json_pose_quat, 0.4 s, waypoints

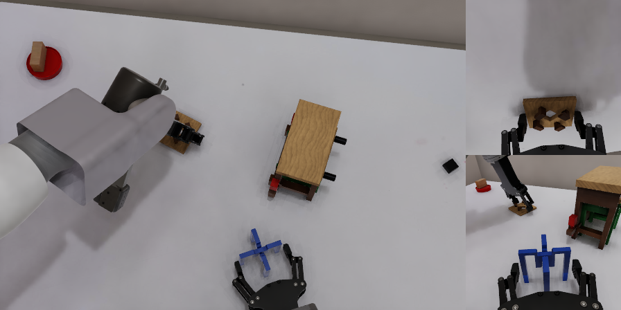R 364 17 41, 86 47 -18, 48 -88 0, 71. L 567 193 16, 32 -12 -94, 33 94 0, 62. Camera 188 36 993, 33 5 -94, 16 -99 0
{"right": {"position": [0.364, 0.017, 0.041], "rotation": [0.159, -0.744, -0.192, -0.619], "gripper": 0.071}, "left": {"position": [0.567, 0.193, 0.016], "rotation": [0.171, 0.166, 0.971, -0.030], "gripper": 0.062}}

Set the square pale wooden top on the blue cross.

{"right": {"position": [0.345, 0.008, 0.048], "rotation": [0.160, -0.742, -0.191, -0.622], "gripper": 0.072}, "left": {"position": [0.562, 0.188, 0.036], "rotation": [0.166, 0.144, 0.974, -0.056], "gripper": 0.020}}
